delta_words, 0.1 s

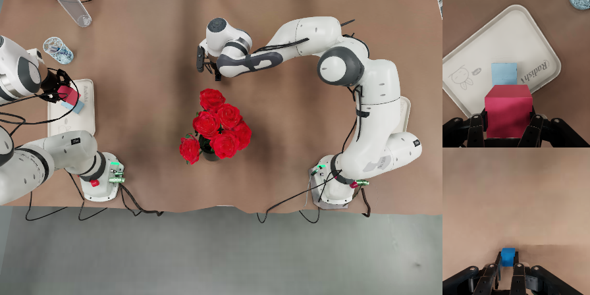R -10 1106 619, 1 100 -3, 2 3 100, 19. L -668 972 464, 0 100 2, 45 -2 90, 57. Camera 1122, 0 97 23, 100 0 0

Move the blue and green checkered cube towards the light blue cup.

R left 4 up 2 away 7 tipaway 2 open 24 L left 10 up 2 near 12 tipnear 1 cw 1 close 40
